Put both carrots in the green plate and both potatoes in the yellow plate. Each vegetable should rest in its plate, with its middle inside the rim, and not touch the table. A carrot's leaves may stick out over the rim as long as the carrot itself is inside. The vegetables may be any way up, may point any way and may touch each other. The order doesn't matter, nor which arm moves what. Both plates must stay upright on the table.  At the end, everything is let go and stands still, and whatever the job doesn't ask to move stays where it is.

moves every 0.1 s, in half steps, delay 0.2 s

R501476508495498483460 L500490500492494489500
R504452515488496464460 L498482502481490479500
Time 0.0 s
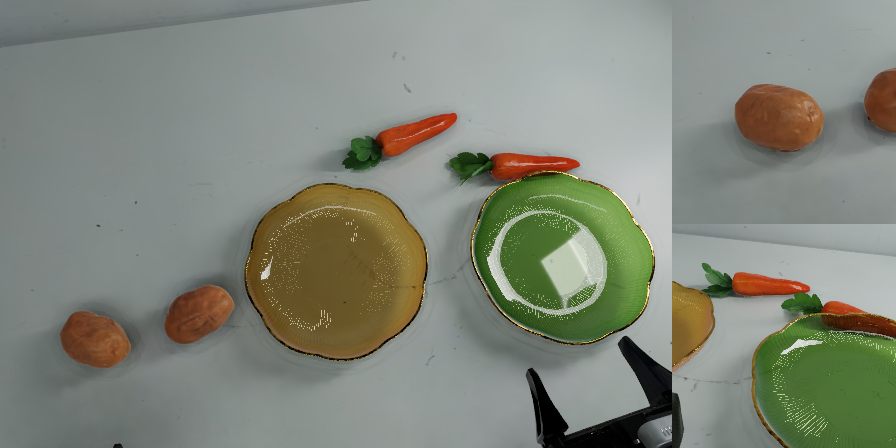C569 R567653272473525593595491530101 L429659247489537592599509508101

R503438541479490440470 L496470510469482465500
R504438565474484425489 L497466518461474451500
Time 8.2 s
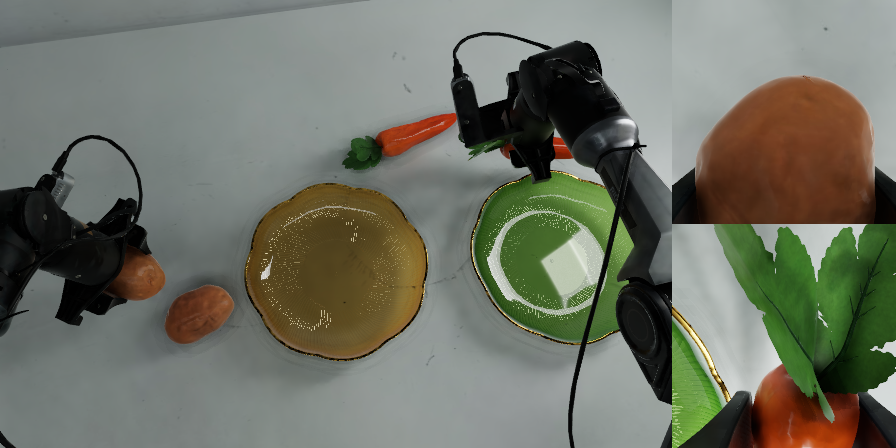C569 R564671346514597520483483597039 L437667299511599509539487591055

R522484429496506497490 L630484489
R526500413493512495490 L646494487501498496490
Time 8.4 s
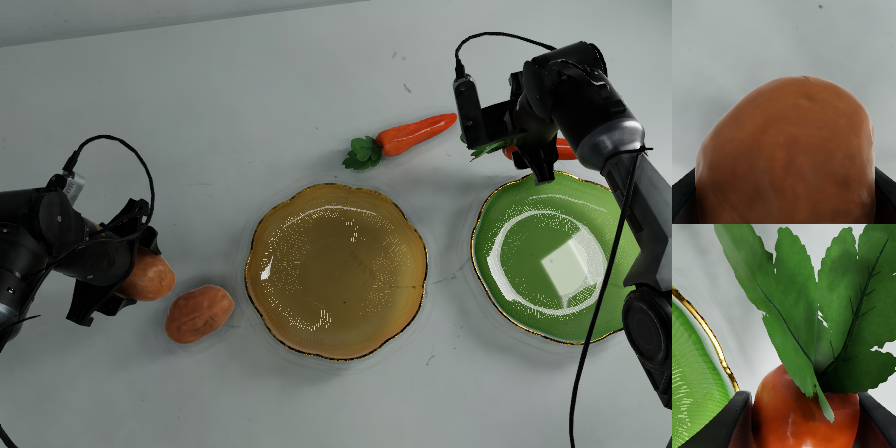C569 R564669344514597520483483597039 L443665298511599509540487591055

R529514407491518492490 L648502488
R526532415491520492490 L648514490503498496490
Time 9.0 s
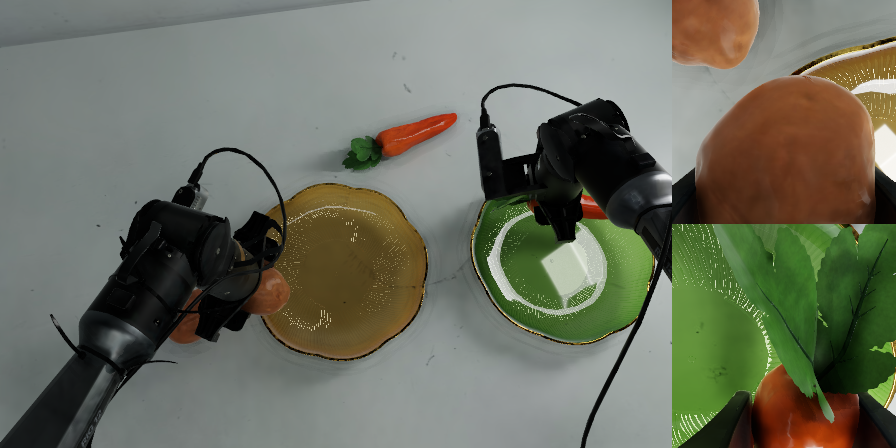C569 R571672323521597512495489599039 L479665294513599509540486591055

R504552487496504497490 L573580514
R503544494 L542568515
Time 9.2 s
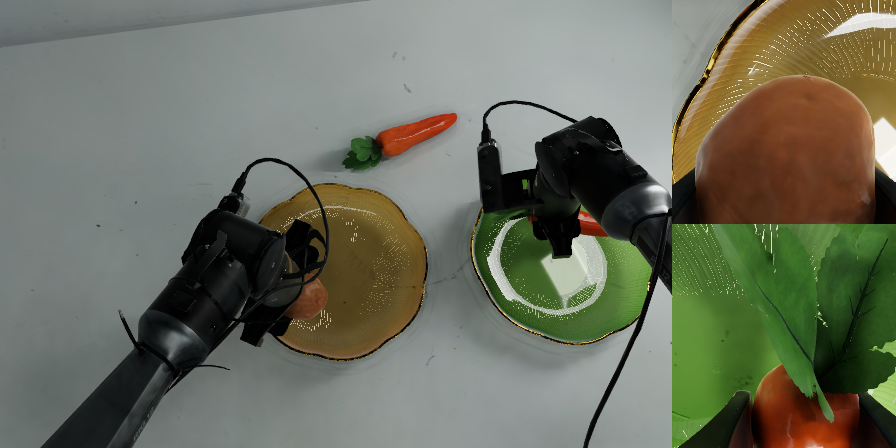C569 R572675320523597510498491600039 L489671293514599510540486591055

R501540496 L524556514
R501530494 L513536510
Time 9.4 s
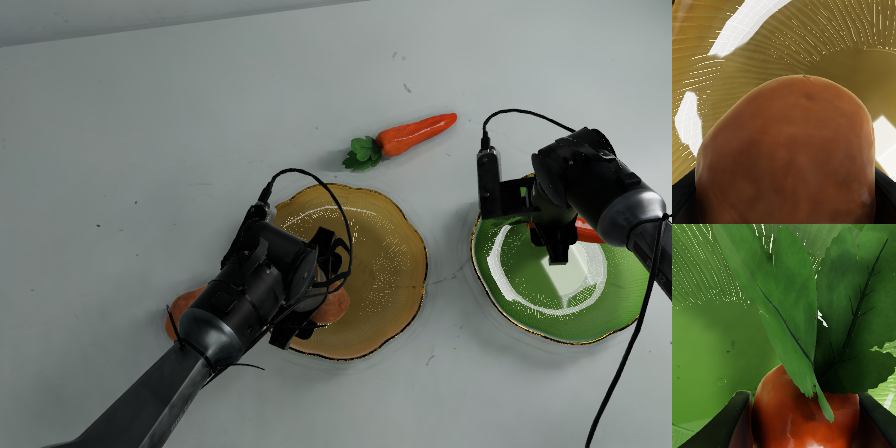C569 R572678320523597510499490599039 L495677294514599510539486591055

R501522494 L505522507
R501516494 L502516502
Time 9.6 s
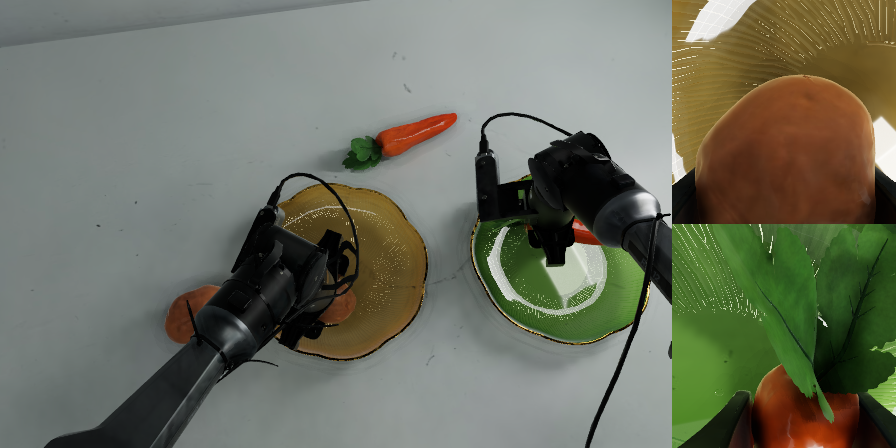C569 R572680320523597510499490599039 L496680295514598510538485591055

R501516494 L500516502
R501516494 L500516502
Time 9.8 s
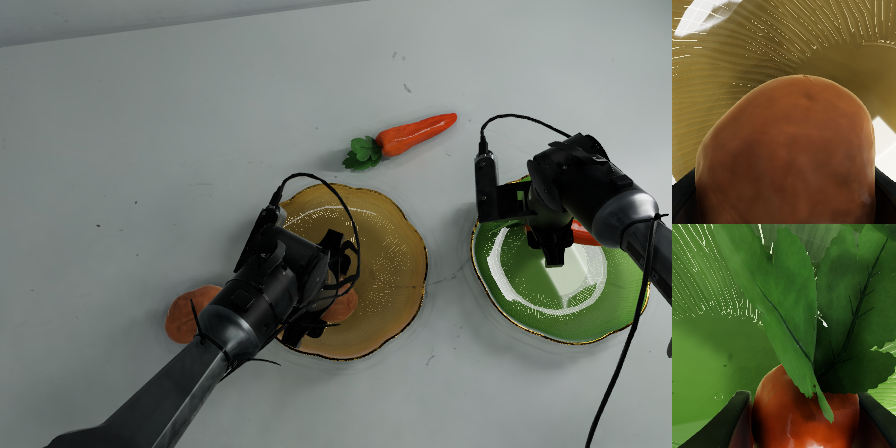C569 R572681320523597510499490599039 L497680295514598511538484591055

R501516494 L500514502
R501512494 L500512500
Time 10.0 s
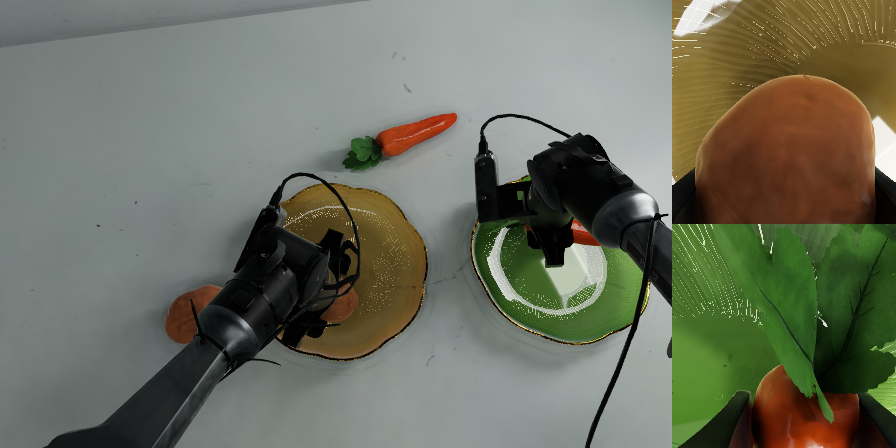C569 R572681320523597510499490600039 L497681295515598511538484591055

R501508496 L500508500
R500504498 L500506500
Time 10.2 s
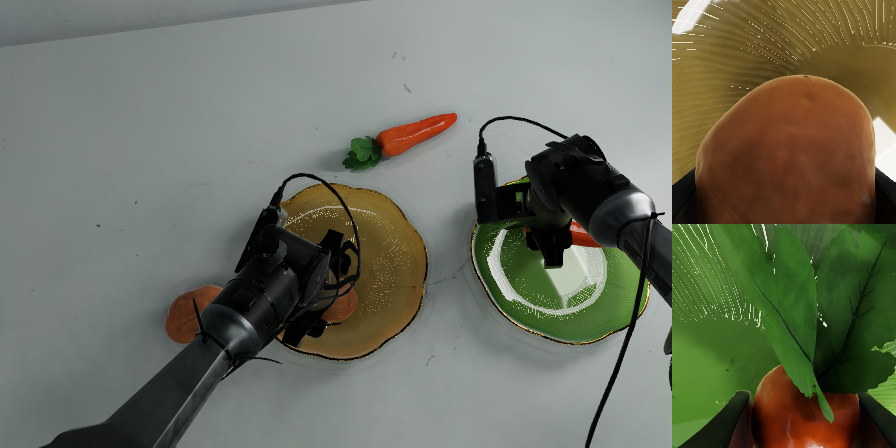C569 R572682319524597509499491600039 L497682296514598511538484591055

hold
hold
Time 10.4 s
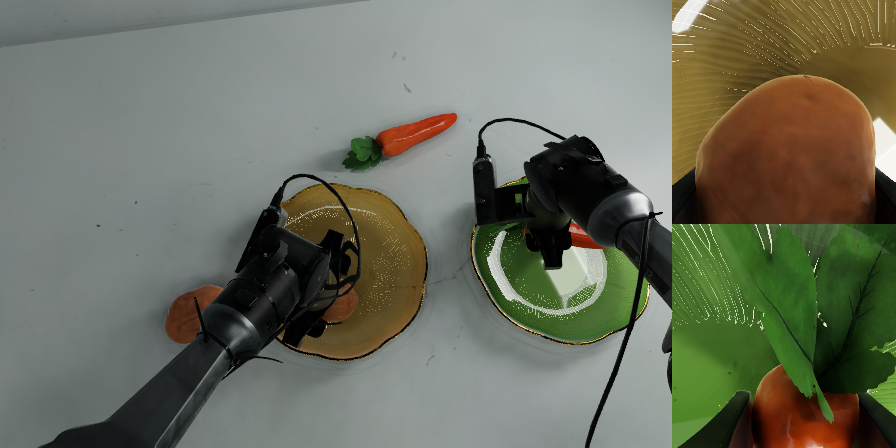C569 R572683319524597508499492600039 L497682296514598511538484591055

hold
hold
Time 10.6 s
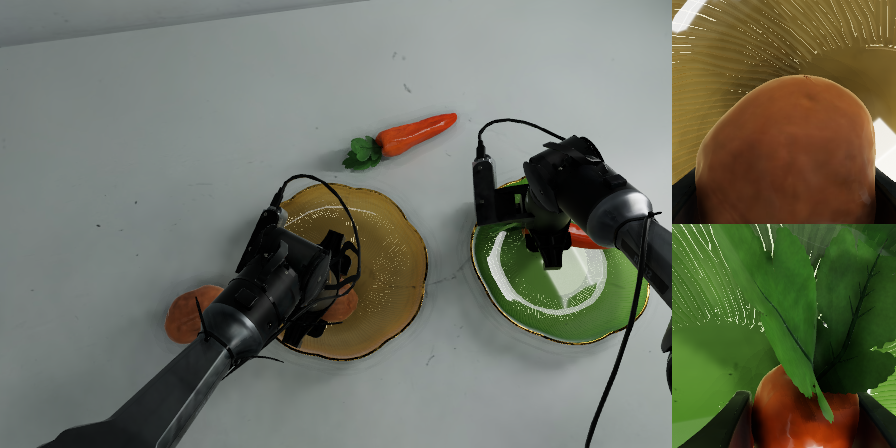C569 R572683319524597508499492600039 L497682296514598511538484591055

R500498498500502500524 L500498498500500498524
R500496498500502500524 L500496498500500498524
R491472505502500500520 L490468496500498498518
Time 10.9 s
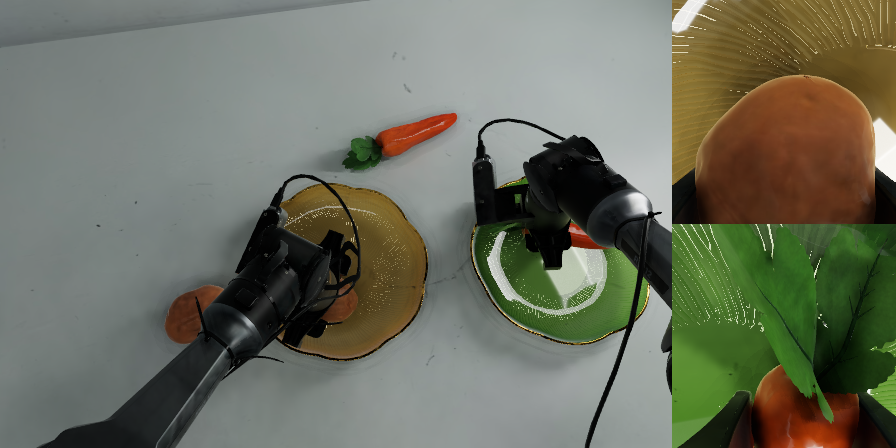C569 R572683319524597508499492600041 L497682296514598511538485591057

R482446511 L481438493
R451428541509488508500 L440424484498474488500
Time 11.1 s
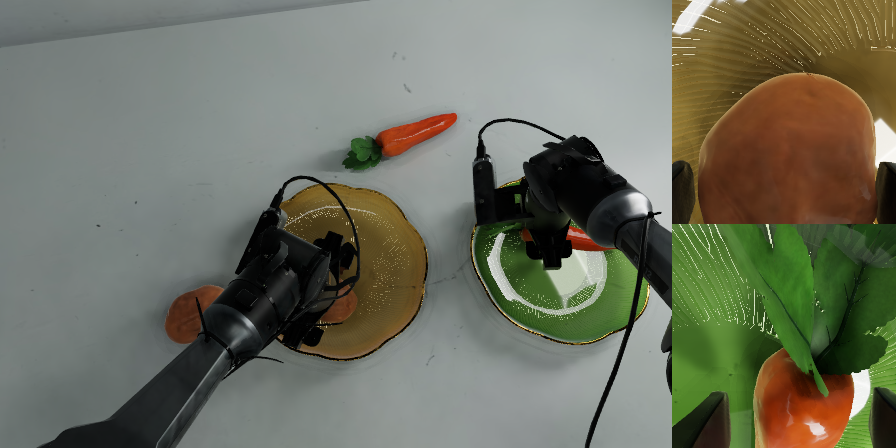C569 R572683319524597508500492600060 L497683295514598511538485591076

R422418566516478517500 L403420476493450479500
R399426587520466524500 L384438475488432472500
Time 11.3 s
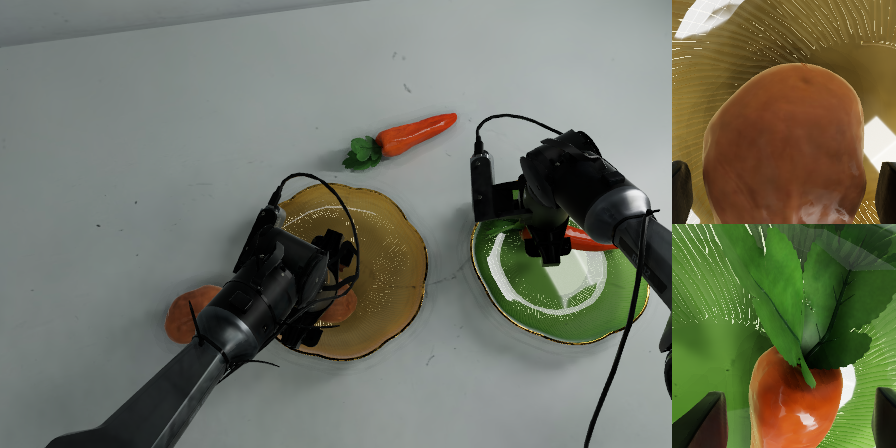C569 R571679321524597509499491600062 L496679295515598512537483591077

R392444594520458526500 L389454474487424467500
R389462595520454526500 L399466475487424466500
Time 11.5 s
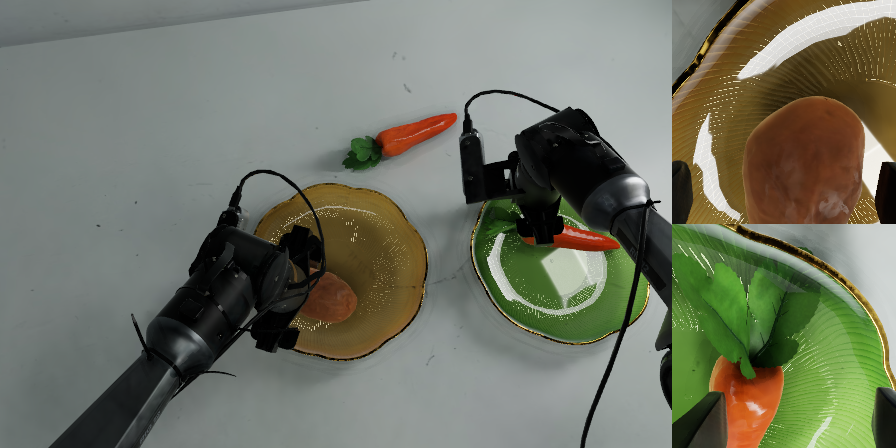C569 R564673327519597516493485599062 L486672293518598513523483596077

R389470597522452528500 L402468478490424464500
R388470601522454526500 L398468481490424464500
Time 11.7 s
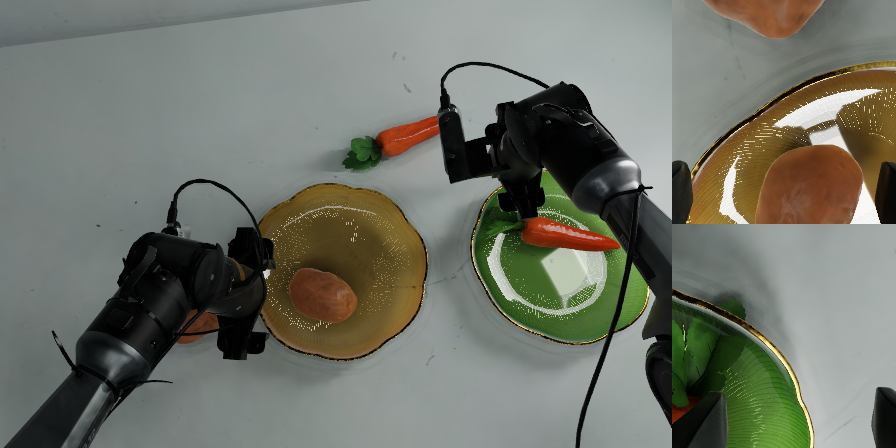C569 R556668335511597523483479596062 L476669291523597513501487599077

R388468605522458526500 L390466480492424464500
R407472584517470519500 L404470482497440471500
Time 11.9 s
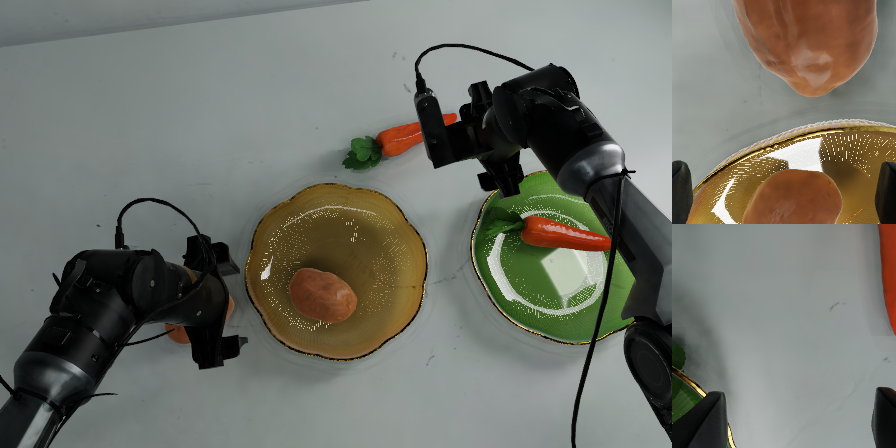C569 R547667343501596528472473592062 L468668289528595515479491597077

R430478559512478514500 L420474483499456480500
R461488528505488507500 L457482491500476488500
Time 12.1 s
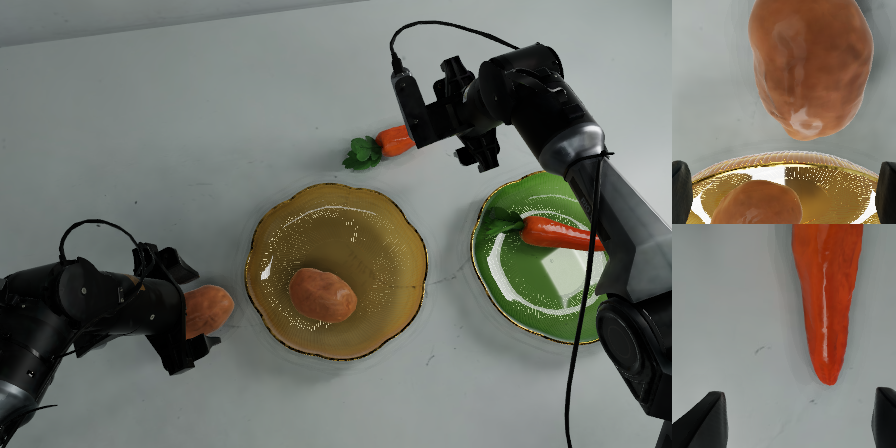C569 R538666352491594534464465587062 L458665287532593519458496591077

R482490511501494504500 L485486495501490492500
R491492503 L501490496501498494500
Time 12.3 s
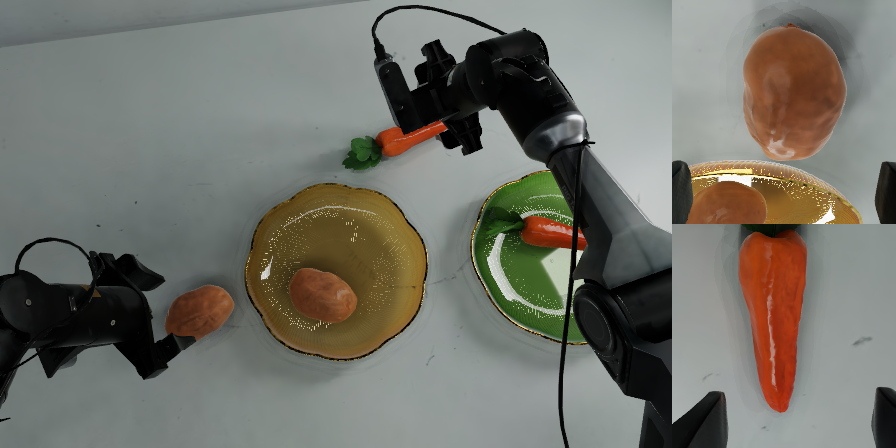C569 R533665357486592536461462584062 L451664286533591523446498584077

R494490501 L503490496
R494490501 L505490497
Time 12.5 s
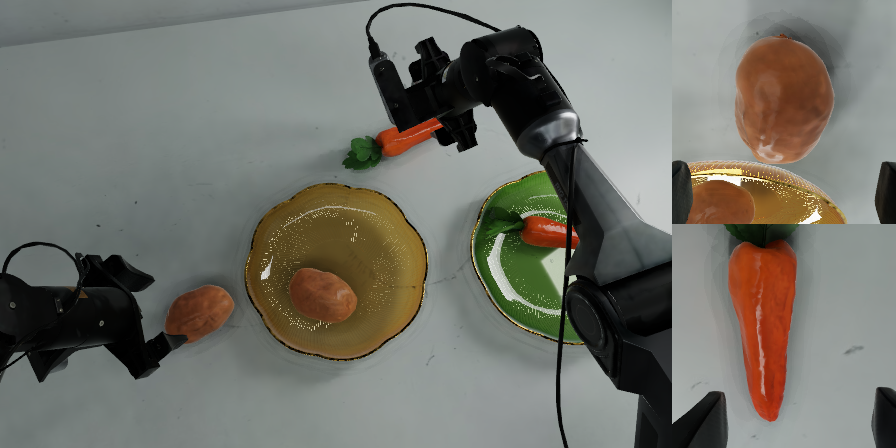C569 R532665357486592536460461583062 L449664286534591524444498583077

R494490499 L505490497
R494492499 L503492496
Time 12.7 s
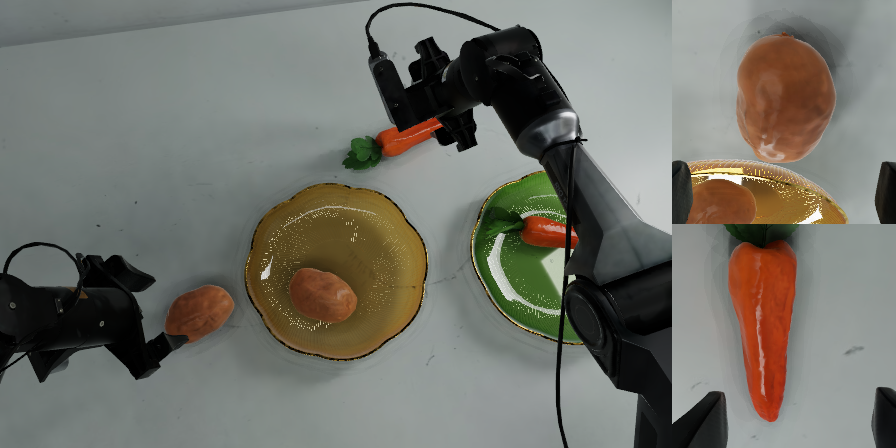C569 R532665357485592536460462583062 L449664286534591525444498583077

R496494499 L503496496
R498494500
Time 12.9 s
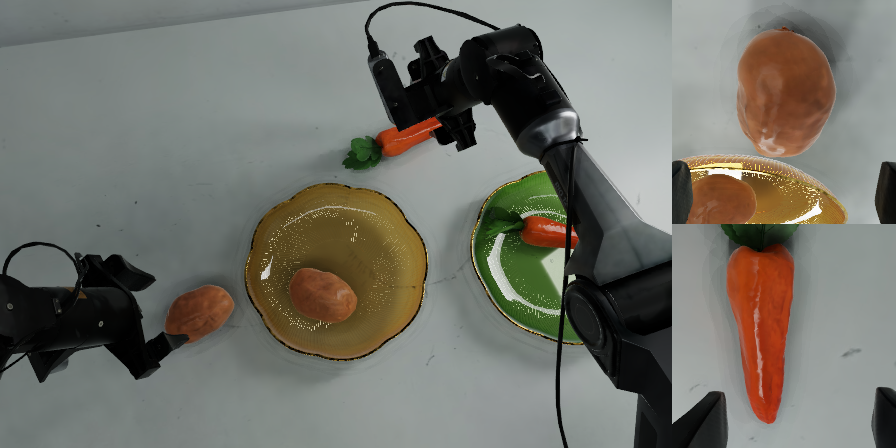C569 R532665357485592536460461583062 L450663286535590525444498583077

R500496500
hold
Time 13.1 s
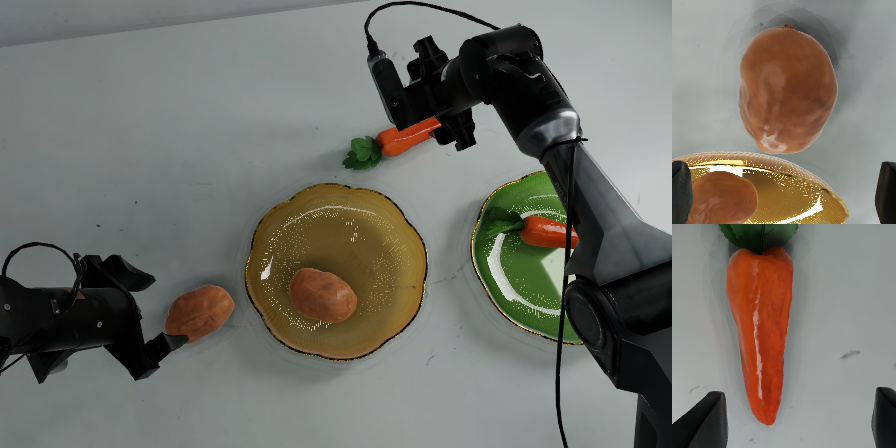C569 R531664357484592536460461583062 L450663286535590525444499583077

hold
hold
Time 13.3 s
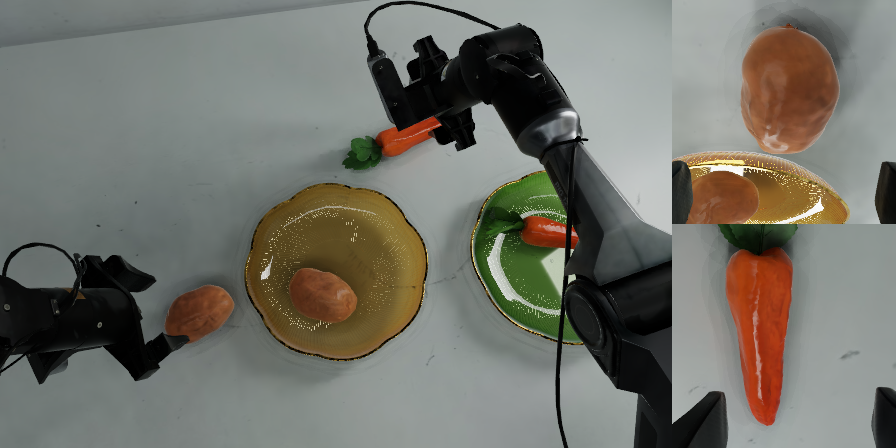C569 R531664357484592536460461583062 L450663286536590525444499583077

R499522504500500500488 L501522504502500500522
R497546506498500500488 L505544509502502502523
R494582511492498497494 L512572516502504502511
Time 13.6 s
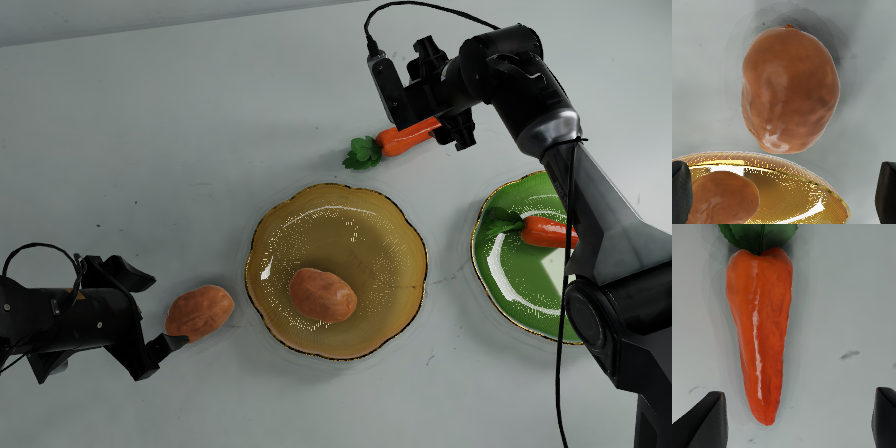C569 R531664357484592536460461583059 L450663286536590525445499583083

R492612515487498494500 L516594525
R493608515483500493500 L520592526
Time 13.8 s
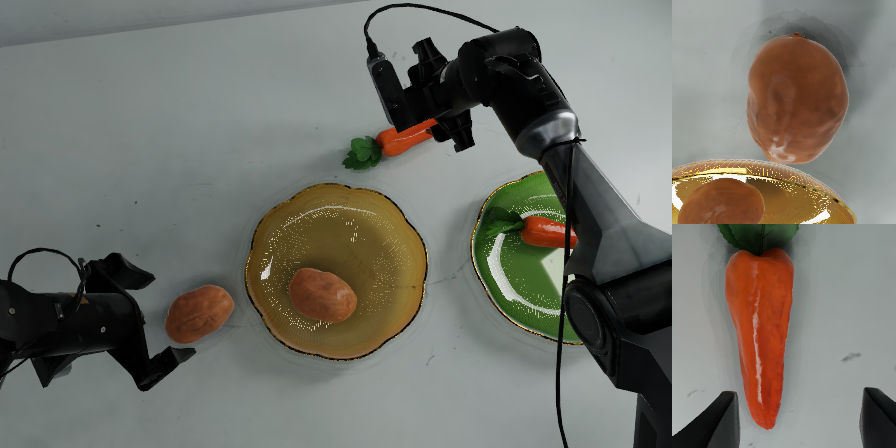C569 R531667358484592535460461583051 L450666285536590524445499584099

R493586515485500493500 L522580524500502500500
R497550508488500496500 L517558521
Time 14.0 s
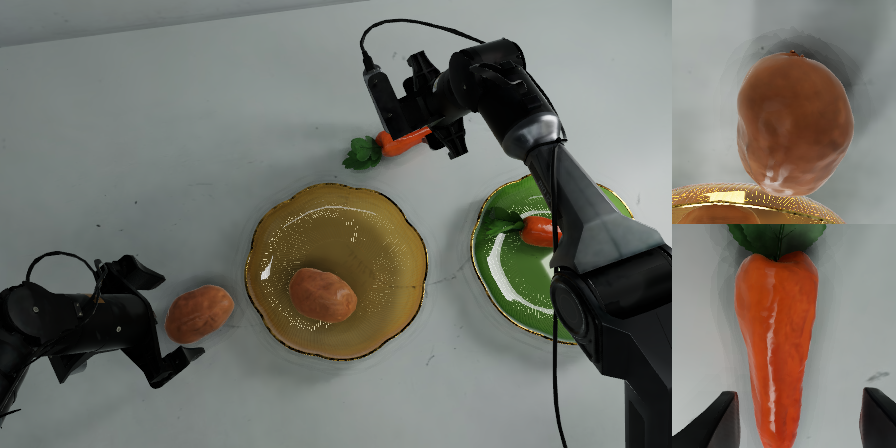C569 R531676359486594531459466584051 L452673287536590524446499584100

R497526504490500496500 L514544516
R500514500494500497500 L509528510
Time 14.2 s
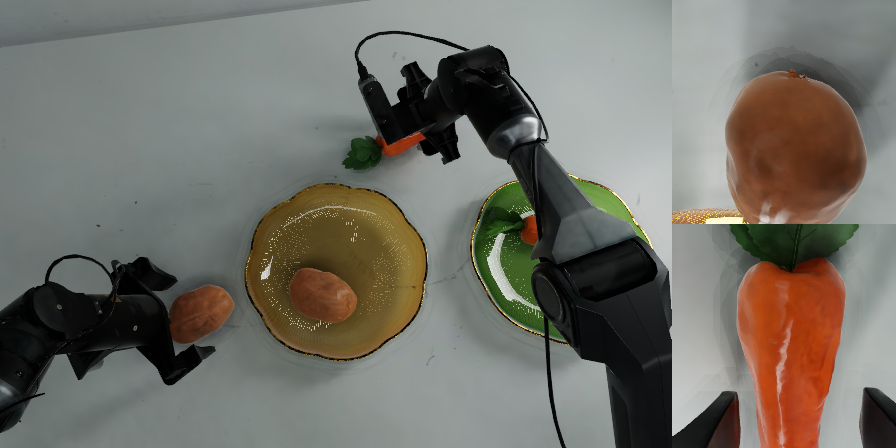C569 R530683360487595527458470586051 L453679288537590524446500584100

R500510498 L505518507
R500510498 L501514504
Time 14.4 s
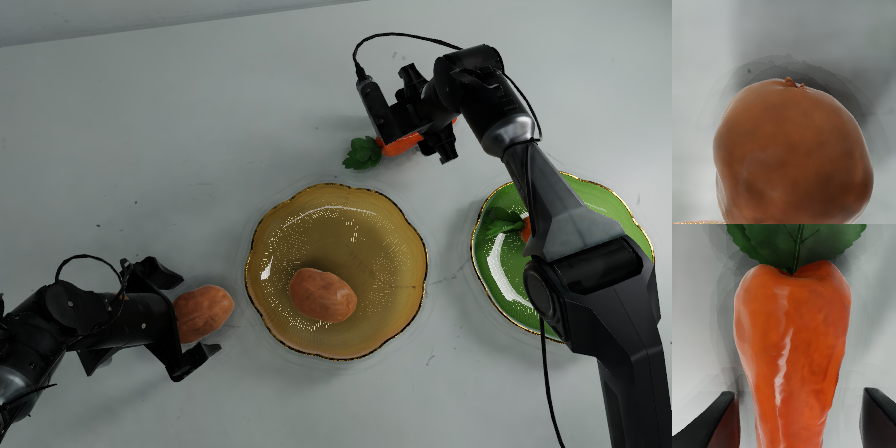C569 R530684361488596526458472586051 L454682289537590524446500584100

R500510498 L501512504
R502508498 L502512502
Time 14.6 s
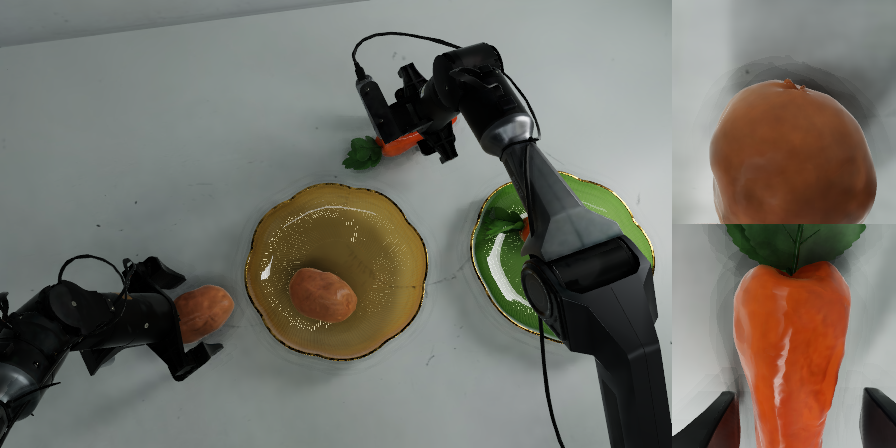C569 R530684360488596525457472586051 L455682289537590524446500584100

R502508498 L502512502
R502508498 L500508502
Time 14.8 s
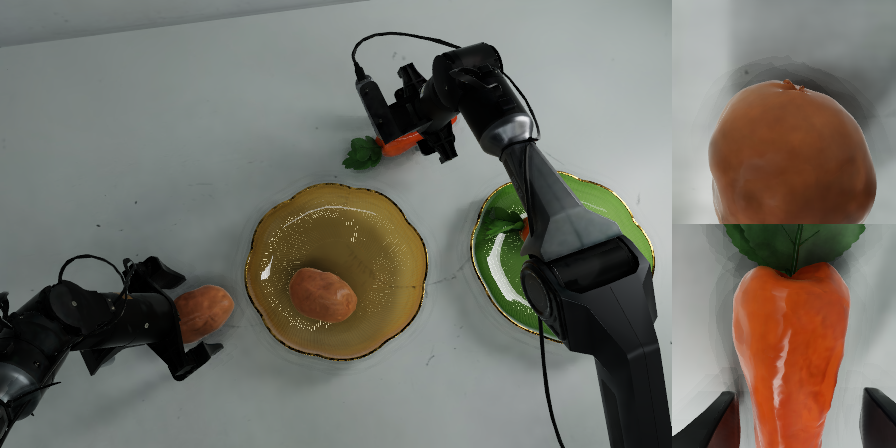C569 R530684361488596525457472586051 L455682290537590524446499584100

R502506498 L500506502
hold
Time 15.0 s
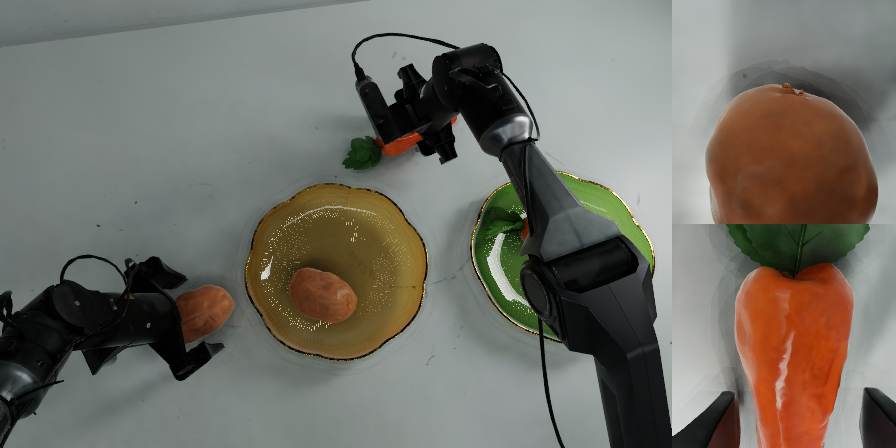C569 R530685360488596525457473586051 L455683290536590524446499584100

hold
hold
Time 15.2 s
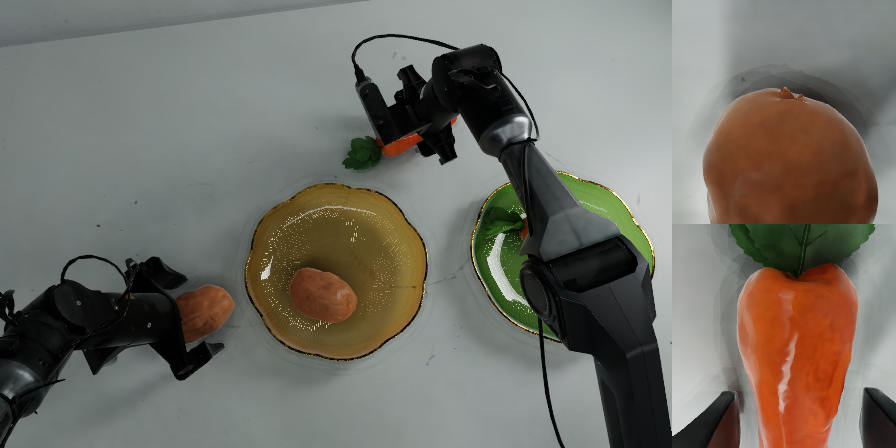C569 R530685360488596524457473586051 L455684290536590524446499584100

hold
R500502500500500500460 L500500500500500500460
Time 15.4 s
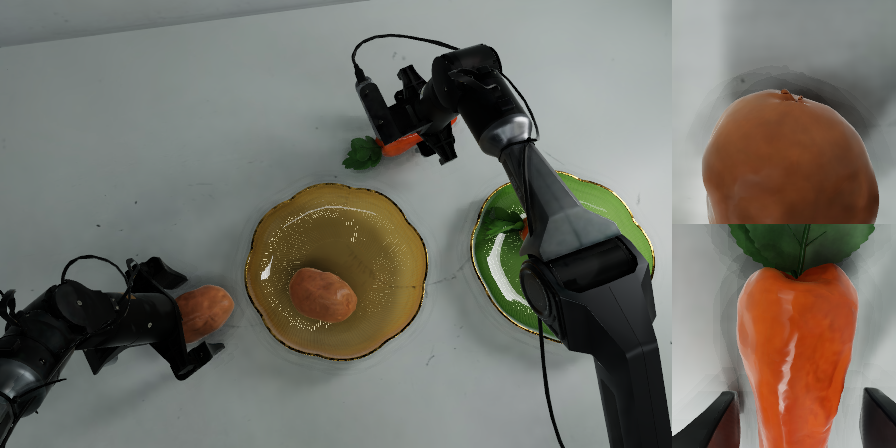C569 R530685360488596524457473586051 L455684290536590524446499584100

R500500500500500500460 L500500500500500500460
R500500502500500500465 L500500500500500500460
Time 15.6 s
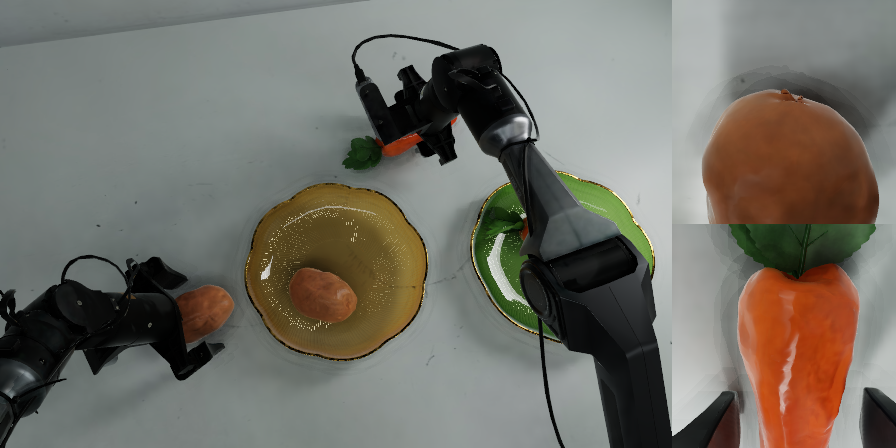C569 R530685360488596524458473586043 L455684290536590524446499584093

R500500500500500500468 L500500500500500500460
R500500500500500500468 L500500500500500500460
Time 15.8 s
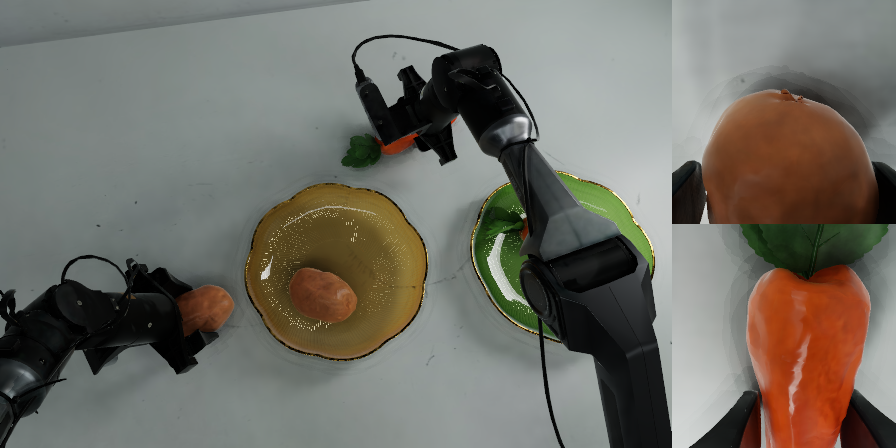C569 R530686360488596524458473586033 L455684290536590524446499584061

R500500502500500500468 L500500500500500500460
L500498500500500500460
